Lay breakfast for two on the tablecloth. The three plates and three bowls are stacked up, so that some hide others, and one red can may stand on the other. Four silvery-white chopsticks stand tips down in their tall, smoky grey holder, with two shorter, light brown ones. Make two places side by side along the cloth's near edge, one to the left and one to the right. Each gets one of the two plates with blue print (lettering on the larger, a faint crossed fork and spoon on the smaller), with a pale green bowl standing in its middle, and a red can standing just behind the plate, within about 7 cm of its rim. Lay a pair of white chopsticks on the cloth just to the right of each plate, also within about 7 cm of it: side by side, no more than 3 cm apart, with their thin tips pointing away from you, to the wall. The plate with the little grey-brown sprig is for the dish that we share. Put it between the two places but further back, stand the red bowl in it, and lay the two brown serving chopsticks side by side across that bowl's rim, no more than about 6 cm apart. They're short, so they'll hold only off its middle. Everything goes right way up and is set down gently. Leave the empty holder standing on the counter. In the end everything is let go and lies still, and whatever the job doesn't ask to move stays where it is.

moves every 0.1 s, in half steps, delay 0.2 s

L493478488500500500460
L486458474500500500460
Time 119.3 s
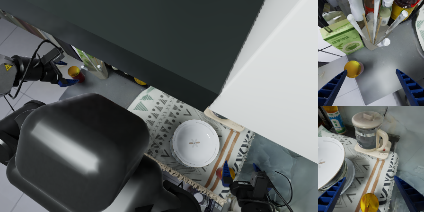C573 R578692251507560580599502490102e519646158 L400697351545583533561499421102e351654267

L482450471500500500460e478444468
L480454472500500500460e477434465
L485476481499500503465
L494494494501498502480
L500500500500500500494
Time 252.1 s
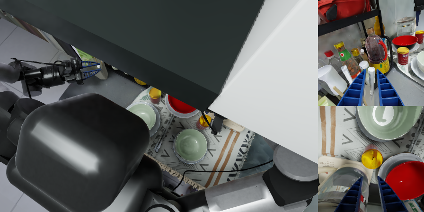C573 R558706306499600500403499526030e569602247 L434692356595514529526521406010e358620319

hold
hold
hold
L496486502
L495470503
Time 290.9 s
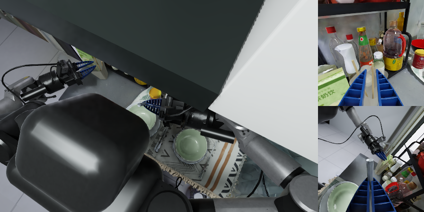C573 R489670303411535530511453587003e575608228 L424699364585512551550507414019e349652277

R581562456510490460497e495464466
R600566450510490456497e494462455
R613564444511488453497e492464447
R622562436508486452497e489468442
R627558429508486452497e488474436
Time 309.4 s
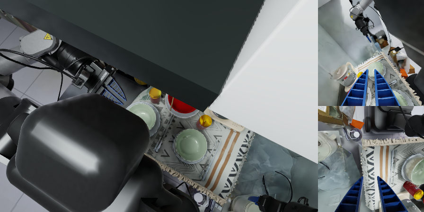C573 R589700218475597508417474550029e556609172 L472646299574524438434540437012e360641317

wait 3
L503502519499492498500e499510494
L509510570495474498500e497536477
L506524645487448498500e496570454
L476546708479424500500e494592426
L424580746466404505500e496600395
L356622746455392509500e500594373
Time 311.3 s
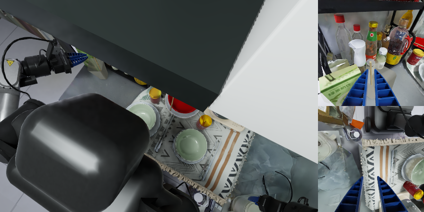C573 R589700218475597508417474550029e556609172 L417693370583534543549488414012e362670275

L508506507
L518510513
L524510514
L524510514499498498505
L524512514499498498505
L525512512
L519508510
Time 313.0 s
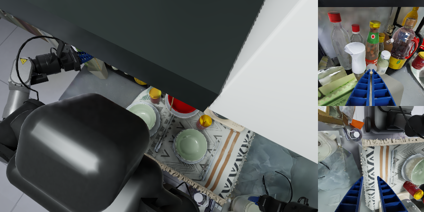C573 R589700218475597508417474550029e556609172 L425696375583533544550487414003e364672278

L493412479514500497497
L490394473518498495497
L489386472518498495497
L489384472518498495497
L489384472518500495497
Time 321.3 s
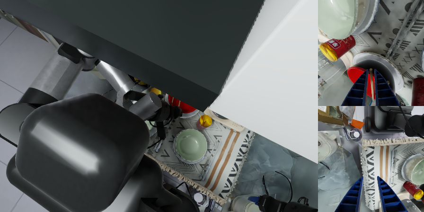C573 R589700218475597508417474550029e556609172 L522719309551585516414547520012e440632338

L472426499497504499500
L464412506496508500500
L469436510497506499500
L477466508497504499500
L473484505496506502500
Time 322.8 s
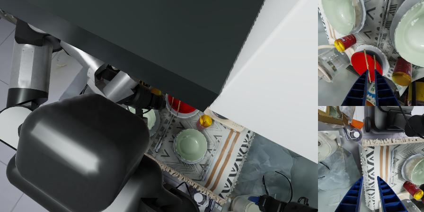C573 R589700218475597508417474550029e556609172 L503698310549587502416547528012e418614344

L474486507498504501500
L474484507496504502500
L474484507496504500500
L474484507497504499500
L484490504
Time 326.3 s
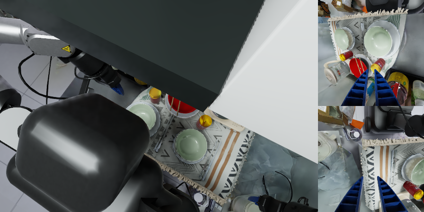C573 R589700218475597508417474550029e556609172 L463675318541587471424550542012e371600326

L477486508496504502500
L479488507
L481488508498502501500
L482490505498504501500
L485490506
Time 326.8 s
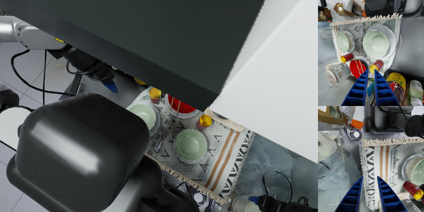C573 R589700218475597508417474550029e556609172 L457672319539586468425550543012e368600323

L485492506498502501500
L487492505
L491494505
L490494503500502500500
L490494503
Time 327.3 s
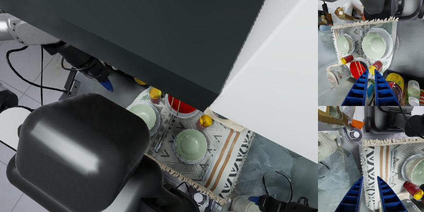C573 R589700218475597508417474550029e556609172 L454670320538586466426550544012e366600322

L491494505
L493494504498500501500
L493494504
L493496504
L495496503500502500500
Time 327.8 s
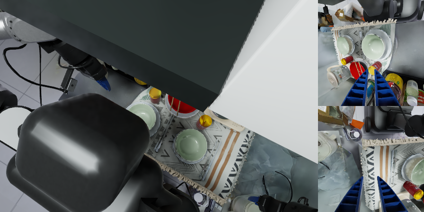C573 R589700218475597508417474550029e556609172 L452669320537586464426551544012e365600321

L495496503
L495496503
L494496501
L495496503500502500500
L495496503
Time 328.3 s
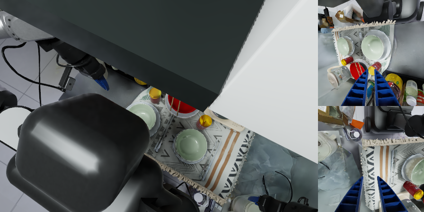C573 R589700218475597508417474550029e556609172 L450669321537586464426551545012e365600321

L496496502
L496496502
L495496503498500501500
L495496503
L495496503
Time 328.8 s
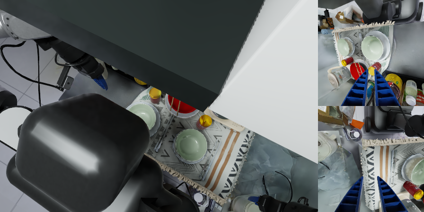C573 R589700218475597508417474550029e556609172 L449668321536585463427551545012e364600320

L496496500
hold
hold
hold
hold
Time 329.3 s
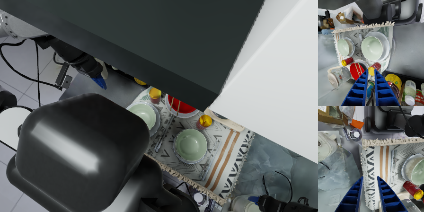C573 R589700218475597508417474550029e556609172 L449667321536585462427551545012e364600320

hold
hold
hold
hold
hold
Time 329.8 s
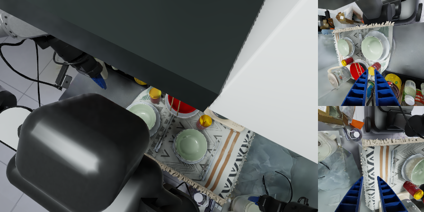C573 R589700218475597508417474550029e556609172 L449667321536585463427551545012e364600320

hold
hold
hold
hold
hold
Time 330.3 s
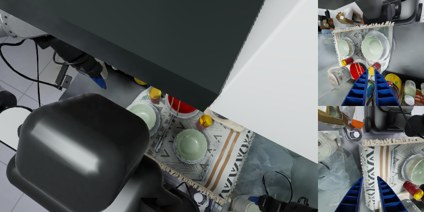C573 R589700218475597508417474550029e556609172 L449667321536585463427551545012e364600320

done
